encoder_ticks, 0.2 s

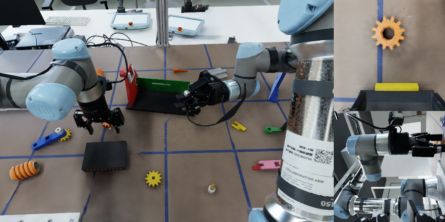R joints 85 -53 100 -26 -33 -105, 381 -49 192, -42 88 22, -15 17 -97, 28. L joints -95 -91 -132 -50 90 -6, 363 206 67, -6 0 -100, 2 -100 0, 87. Camera -16 -11 612, 65 0 -76, -2 -100 -2
3011,1444,3191,1749,1674,851,28,967,1016,541,1482,3068,1984,87

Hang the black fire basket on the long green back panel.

3004,1449,3198,1784,1688,833,28,966,1013,541,1482,3069,1983,88
